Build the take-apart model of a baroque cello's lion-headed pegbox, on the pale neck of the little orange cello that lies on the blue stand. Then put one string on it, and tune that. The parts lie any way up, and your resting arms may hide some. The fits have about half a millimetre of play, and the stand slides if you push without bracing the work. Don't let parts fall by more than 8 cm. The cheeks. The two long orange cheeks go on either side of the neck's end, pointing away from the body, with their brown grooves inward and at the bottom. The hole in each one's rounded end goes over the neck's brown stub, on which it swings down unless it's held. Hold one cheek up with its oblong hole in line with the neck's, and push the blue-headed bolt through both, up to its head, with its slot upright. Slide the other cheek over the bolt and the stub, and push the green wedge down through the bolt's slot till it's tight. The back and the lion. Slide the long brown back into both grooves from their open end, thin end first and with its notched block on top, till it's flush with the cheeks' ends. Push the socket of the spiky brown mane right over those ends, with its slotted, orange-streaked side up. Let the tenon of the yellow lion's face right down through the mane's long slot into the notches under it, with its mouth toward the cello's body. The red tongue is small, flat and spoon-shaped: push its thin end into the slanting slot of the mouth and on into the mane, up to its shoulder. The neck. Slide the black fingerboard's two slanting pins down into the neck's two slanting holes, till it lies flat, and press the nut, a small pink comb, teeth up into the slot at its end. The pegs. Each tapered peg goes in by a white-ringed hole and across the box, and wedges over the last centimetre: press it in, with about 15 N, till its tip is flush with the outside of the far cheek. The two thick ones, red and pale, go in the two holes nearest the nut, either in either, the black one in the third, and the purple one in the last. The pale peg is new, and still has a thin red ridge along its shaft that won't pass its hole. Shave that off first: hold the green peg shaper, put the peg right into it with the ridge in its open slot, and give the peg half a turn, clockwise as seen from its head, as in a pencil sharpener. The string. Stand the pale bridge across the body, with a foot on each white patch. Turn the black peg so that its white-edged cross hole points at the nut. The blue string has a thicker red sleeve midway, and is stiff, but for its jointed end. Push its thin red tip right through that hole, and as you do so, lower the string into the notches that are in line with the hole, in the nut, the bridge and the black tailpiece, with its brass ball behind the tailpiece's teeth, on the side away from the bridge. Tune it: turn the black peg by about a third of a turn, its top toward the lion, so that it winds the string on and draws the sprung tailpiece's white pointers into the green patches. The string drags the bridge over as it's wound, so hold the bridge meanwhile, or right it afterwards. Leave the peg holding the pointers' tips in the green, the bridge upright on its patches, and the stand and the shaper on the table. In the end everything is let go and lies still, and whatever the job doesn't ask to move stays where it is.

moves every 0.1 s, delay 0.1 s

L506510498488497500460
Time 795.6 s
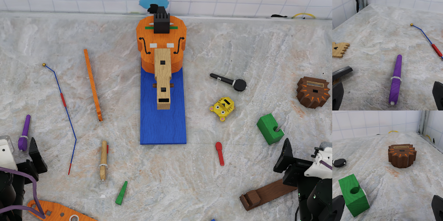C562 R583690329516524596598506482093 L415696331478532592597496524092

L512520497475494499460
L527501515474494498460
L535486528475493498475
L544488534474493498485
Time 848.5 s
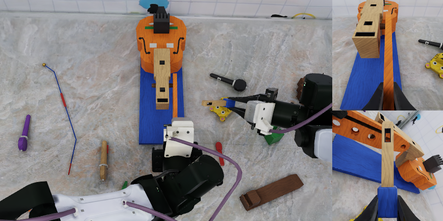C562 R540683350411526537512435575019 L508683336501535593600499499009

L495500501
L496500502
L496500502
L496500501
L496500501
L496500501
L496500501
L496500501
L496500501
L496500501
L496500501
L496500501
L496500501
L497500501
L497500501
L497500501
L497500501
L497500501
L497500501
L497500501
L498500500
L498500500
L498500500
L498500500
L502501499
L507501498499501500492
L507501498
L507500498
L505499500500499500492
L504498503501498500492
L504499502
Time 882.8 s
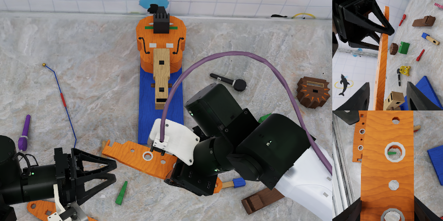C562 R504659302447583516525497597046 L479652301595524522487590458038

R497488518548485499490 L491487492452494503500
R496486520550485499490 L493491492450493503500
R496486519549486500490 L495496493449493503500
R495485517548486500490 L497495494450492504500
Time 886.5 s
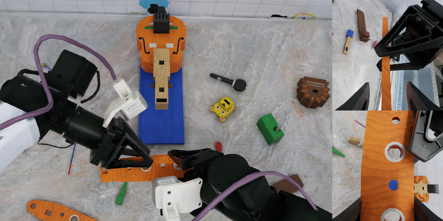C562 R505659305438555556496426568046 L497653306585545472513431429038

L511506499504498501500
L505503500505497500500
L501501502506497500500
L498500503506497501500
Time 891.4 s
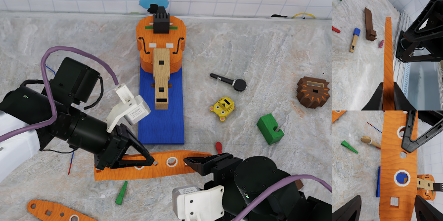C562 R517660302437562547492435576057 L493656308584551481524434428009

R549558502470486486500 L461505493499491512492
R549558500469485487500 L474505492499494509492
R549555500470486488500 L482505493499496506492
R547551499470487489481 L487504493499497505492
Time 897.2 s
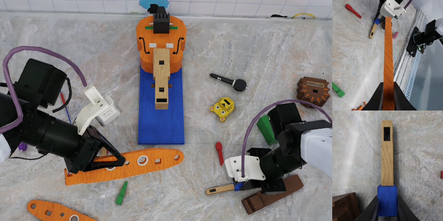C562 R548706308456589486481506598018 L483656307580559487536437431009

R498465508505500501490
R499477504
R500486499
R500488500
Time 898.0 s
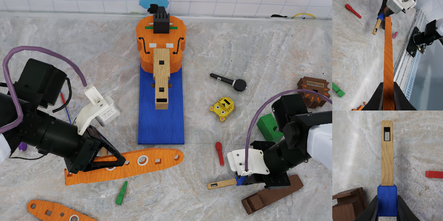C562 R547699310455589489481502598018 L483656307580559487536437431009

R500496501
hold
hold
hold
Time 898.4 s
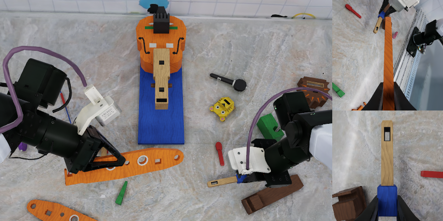C562 R547697310455589490481501598018 L483656307580559487536437431009

hold
R493491514499504509490 L501500499
R486481527498509518490 L501500498
R481470549498514528490 L501500498
R481467562496518533490 L501500498
R483467568496520535490 L508503518507488502491
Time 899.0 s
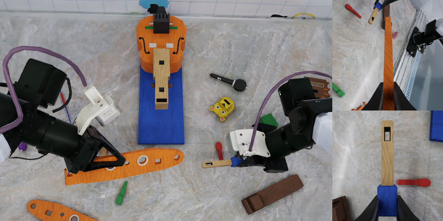C562 R543689323438578497491497600018 L483656307580559487536437431009

R483466570497519535490 L515505539515476504491
R486470564499517531490 L521507549523465506491
R489474560500515526490 L525501554530458505491
R493483547501511520490 L525498555533455504492
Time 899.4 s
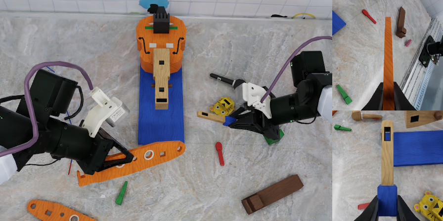C562 R538678342417556509511501599018 L490665312574567513557450435009

R496490538501508515490 L523496557534452503492
R500498526502505509490 L521494557534452502492
R503502518502503505490 L519491556534452501492
R505504514503502503490 L518493554533452501492
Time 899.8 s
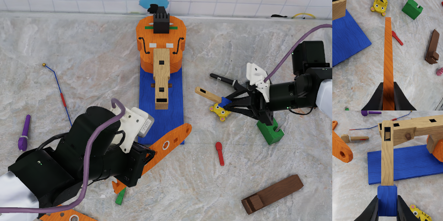C562 R536676347414549512515504599018 L500672319557566550579472446009

R505505513503502502490 L517498551533452502491
R505505512503502502490 L515500546532453502491
R505506512503502502490 L515497543533454502491
R505506512503501502490 L518488541533458500491
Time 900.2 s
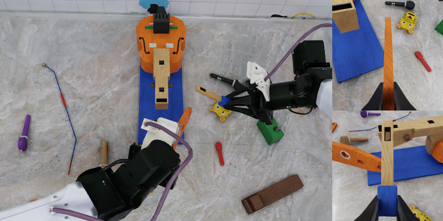C562 R536676347414549512516503599018 L507685326530561573594494466009

R505506510503501501490 L521481537533462498491
R503504507 L518477530529469496491
R501499504 L514479523524474495491
R499498501 L503478517519480494491
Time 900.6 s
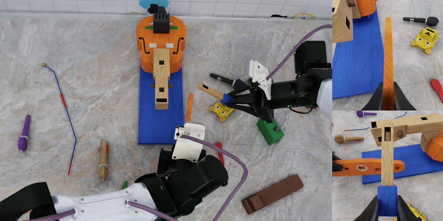C562 R538677350413548514517502598019 L516689334509546588599505488009

L496478514515485493491
L488478509512489494491
L485479507511491494491
L480482504510491495491
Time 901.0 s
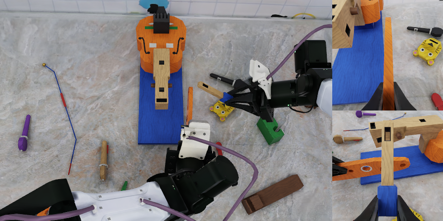C562 R538677350413547515517501599019 L516689335505542591600503493009

L474482504509491497491
L478476506510491496491
L484469507511491494491
L490465507511492493491
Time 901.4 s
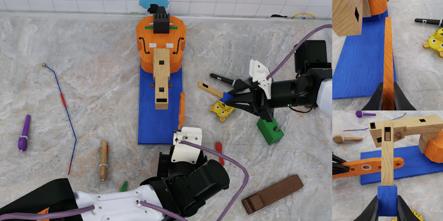C562 R538677350413547515517501599019 L512693335503543590600506494009

L492466506511493493491
L491467506511493494491
L491469506510492495491
L491472506509493496491
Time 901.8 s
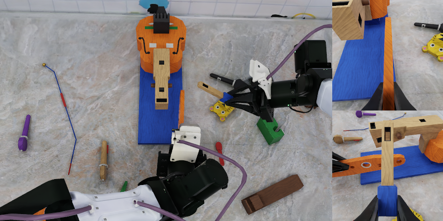C562 R538677350413547515517501599019 L512690335504541591600503495009

L492480505507493497491
L494488504505495499491
L495495502503496500491
L497499501
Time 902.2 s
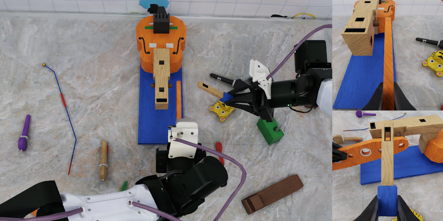C562 R538677350413547515517501599019 L510684336500535594600500500009

hold
hold
L501502500
L501502500
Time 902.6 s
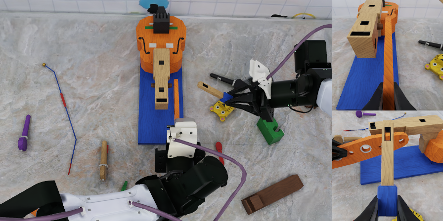C562 R538677350413547515517501599019 L509684336499534594600500501009

L501502500
L501502500
L501502500
L501502500
L501502500
L501502500
L501502500
L501502500
L501502500
L501502500
L499501499
L497500498499502500491
L497500498
L497501498
L498499497
L498498497
L498498497
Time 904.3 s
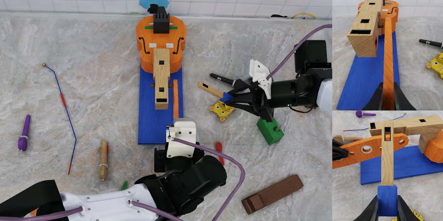C562 R538677350413547515517501599019 L509685337499535594600500501009

L498498498
L499497498
L500496499
L500497500
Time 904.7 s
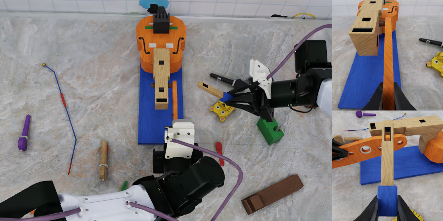C562 R538677350413547515517501599019 L509684336500535594600499500009

hold
hold
hold
hold
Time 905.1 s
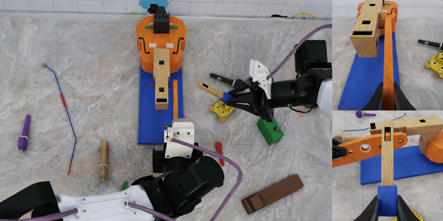C562 R538677350413547515517501599019 L509684336501535594600500499009

L499501500
L498501500
L497501500
L498500500
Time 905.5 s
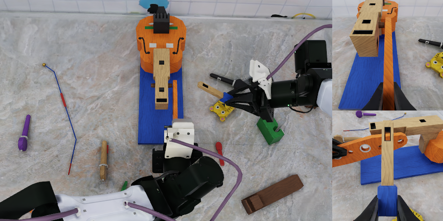C562 R538677350413547515517501599019 L508685336500535594600500499009

hold
L499497500
L499497500
L499498500
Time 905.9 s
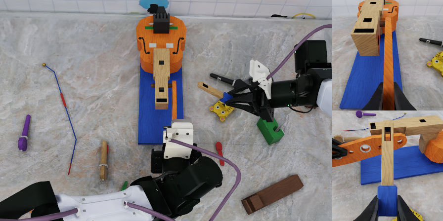C562 R538677350413547515517501599019 L508684336501535594600500499009

hold
L498500500
hold
hold
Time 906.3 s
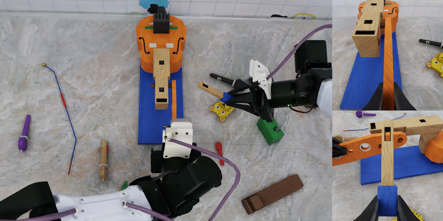C562 R538677350413547515517501599019 L508684336501535594600500499009

L497501500
L495501500
L495501500
L496501500
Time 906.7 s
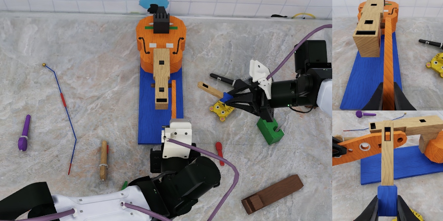C562 R538677350413547515517501599019 L507684336502535594600499498009

L496501500
L496501500
L496501500
L496501500
L496501500
L496501500
L497501500
L497501500
L497501500
L497501500
L497501500
L497501500
L497501500
L497501500
L497501500
L497501500
L497501500
L497501500
L497501500
L497501500
L497501500
L497501500
L498501500
L498501500
L502500499
L506499498
L506498498
L507498499501500499491
L501498502502497500491
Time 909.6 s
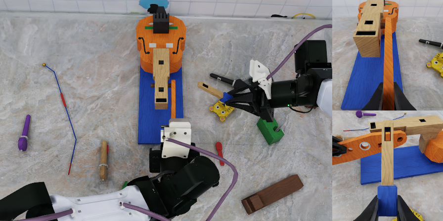C562 R538677350413547515517501599019 L507684336502535594600500498009

L495497505502495501491
L492499504502494501492
L495500503502495500491
L497499501502496500491
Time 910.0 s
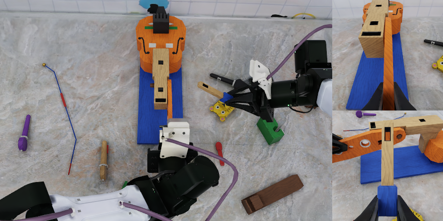C562 R538677350413547515517501599019 L505684336498534594600502501009

L499498499502497499491
L499498501502498499491
L499497503502498499491
L498497504502497498491
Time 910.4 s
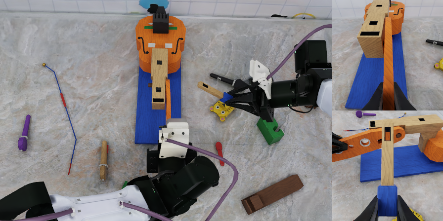C562 R538677350413547515517501599019 L505684336497534594600503502009

L498498505502497498491
L499499503501498498491
L500500501
L504500499501500497491
L507499498500502496491
L509499498500503496491
L510499498500504495491
L510499498500504496491
L510499498500504496491
L510499498499504496491
L510499498499504496491
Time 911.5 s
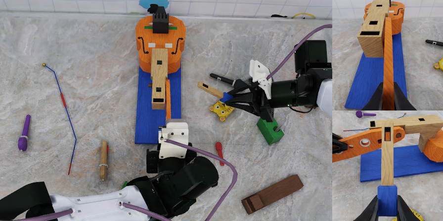C562 R538677350413547515517501599019 L505684336498534594600502501009

L510498498499504496491
L510498498499504496491
L510498498500503497491
L509498498500503497491
L509498499500503497491
L509498499500503497491
L509498499500503497491
L508498499500503497491
L507498500500503497491
L506498500500502497491
L505498500
L503498500
L502498501
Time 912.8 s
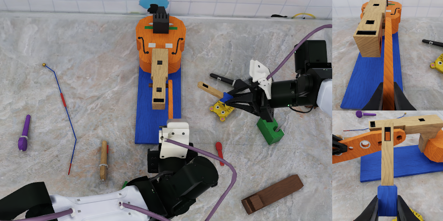C562 R538677350413547515517501599019 L506684336500534594600500500009

L501498501
L501499500
hold
L500499502500501500491
L500499503
L499500502500502500491
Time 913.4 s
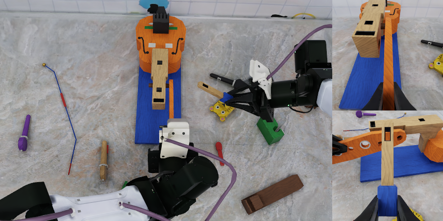C562 R538677350413547515517501599019 L507684336501534594600499499009

hold
L496501500
L493502500
L491503500499501503491
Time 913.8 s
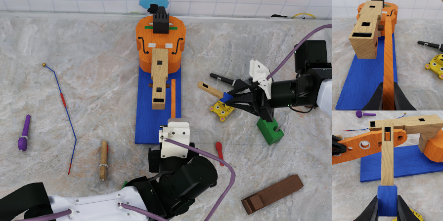C562 R538677350413547515517501599019 L507683336503534594600497498009

L489503501499500503491
L491503502
L492503503
L486503504500497504491
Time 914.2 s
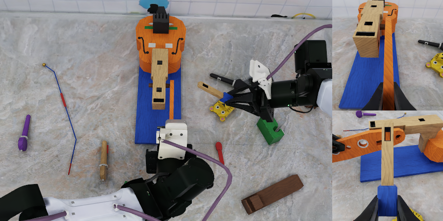C562 R538677350413547515517501599019 L506683335504534594600498497009

L480503506501494505491
L482503505501494505491
L483504505501495505491
L489504503500497504491
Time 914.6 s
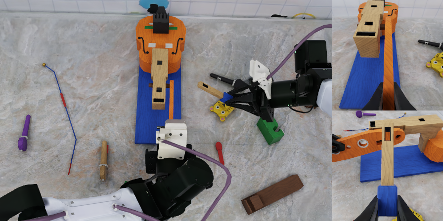C562 R538677350413547515517501599019 L506683335504534594600498497009

L495503501500500502491
L495503501
L495503501
L495503501
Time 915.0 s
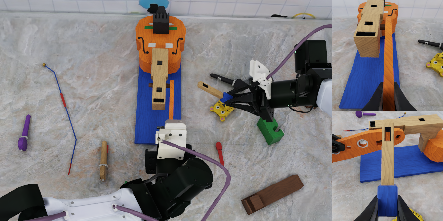C562 R538677350413547515517501599019 L506683335504534594600497496009

L495503501499500503491
L495503501
L495503501
L495504501
L495503502
L496503502
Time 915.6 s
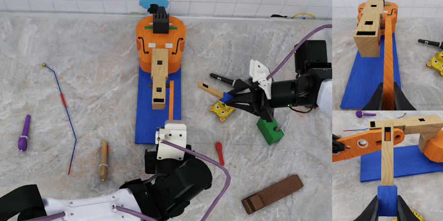C562 R538677350413547515517501599019 L506684335505535594600499496009

L496502502
L497501501
L497501501
L497501501
L497501501
L497501501
L497501500
L497501500
L497501500
L497501500
L497501500
L497501500
L497501500
L498501500
L498501500
L498501500
L501501500
L505501500500500500491
L505501500
L505500500
L505501501500499501491
L505501502500497501491
L505501502
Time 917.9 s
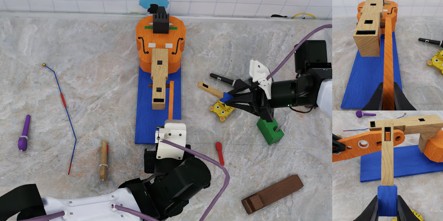C562 R538677350413547515517501599019 L505684335505535593600500495009

L505501502
L504501502
L504502502
L504502502
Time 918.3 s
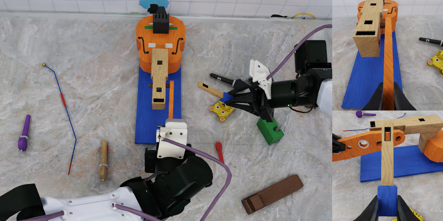C562 R538677350413547515517501599019 L506683336503536593600500496009

L504502501
L507501500
L507500500500503499491
L507500500500503499491
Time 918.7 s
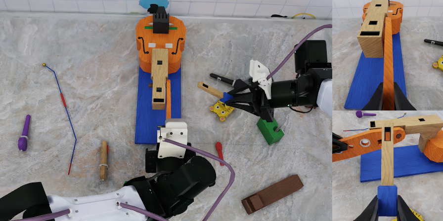C562 R538677350413547515517501599019 L505684336499534594600502500009

L507500500500503498491
L507500500500503498491
L506500500500503498491
L506500500500503498491
L506500498500504499491
L506501497499504499491
L505501497499504499491
L505501497499504499491
L505501497499504499491
L505501497499504499491
L503501499500503499491
L501500501500503499491
L500501500
L498501500
